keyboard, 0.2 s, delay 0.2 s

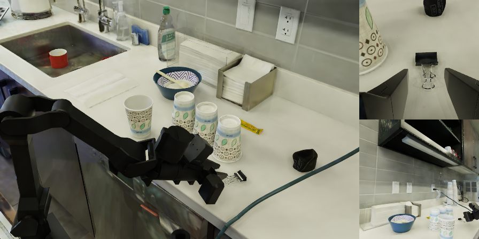R 101 611 649, 83 42 38, 42 0 -91, 33. Camera 659, 0 57 82, 100 0 0

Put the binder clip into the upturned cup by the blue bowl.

> d2 f3 w1
